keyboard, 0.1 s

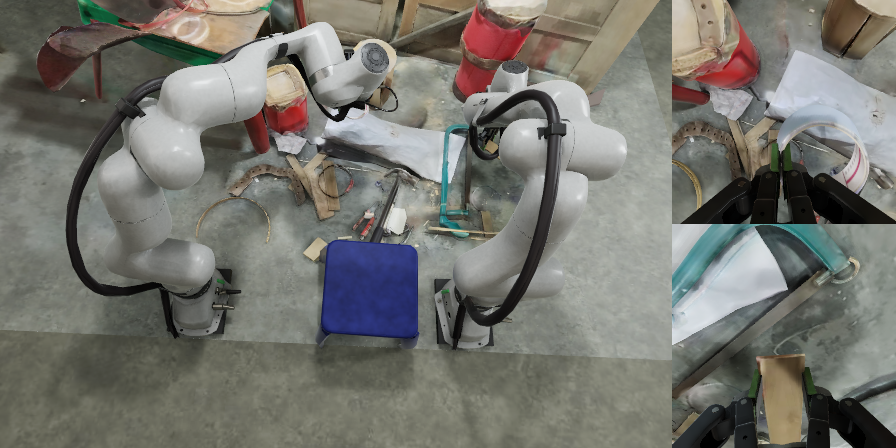R 555 1189 755, 13 99 -9, 72 -3 70, 43. L 35 979 738, -18 93 32, 97 12 19, 6. Camera 1274, 2 94 35, 100 -2 0

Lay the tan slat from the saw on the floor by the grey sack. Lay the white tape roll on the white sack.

R> d4 w5 e1 x40 L> d4 f7 w1 x6
